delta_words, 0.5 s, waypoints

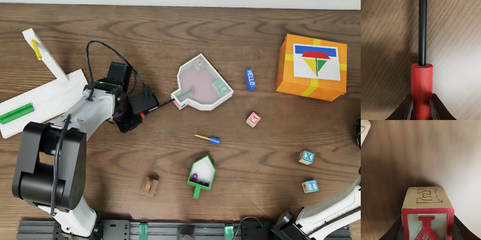R 567 878 237, 15 99 1, 9 0 -100, 30. L -127 864 300, 17 98 10, 51 0 -86, 16. Camera 892, 2 95 33, 100 -2 0

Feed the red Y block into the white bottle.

R right 0 close 30 L left 6 up 6 near 6 tipaway 1 cw 1 tipright 1 close 16
